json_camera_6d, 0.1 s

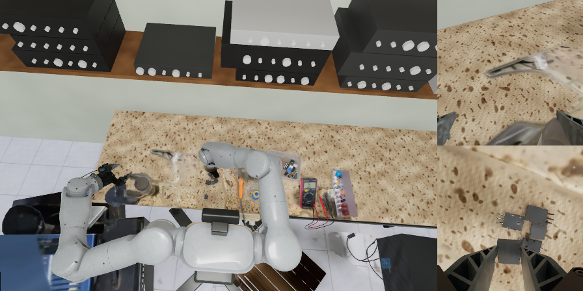R -44 152 1339, -2 48 88, 51 76 -40, 18. L -479 126 1222, 44 -29 85, 83 49 -26, 83. Camera 1324, 2 -47 -88
{"right": {"position": [-0.044, 0.152, 1.339], "rotation": [0.859, -0.443, 0.259, 0.512, 0.758, -0.403], "gripper": 0.018}, "left": {"position": [-0.479, 0.126, 1.222], "rotation": [0.346, -0.821, -0.453, 0.831, 0.492, -0.258], "gripper": 0.083}}

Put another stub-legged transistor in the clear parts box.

{"right": {"position": [-0.010, 0.134, 1.349], "rotation": [0.863, -0.440, 0.248, 0.505, 0.769, -0.392], "gripper": 0.015}, "left": {"position": [-0.479, 0.126, 1.222], "rotation": [0.346, -0.821, -0.453, 0.831, 0.492, -0.258], "gripper": 0.083}}
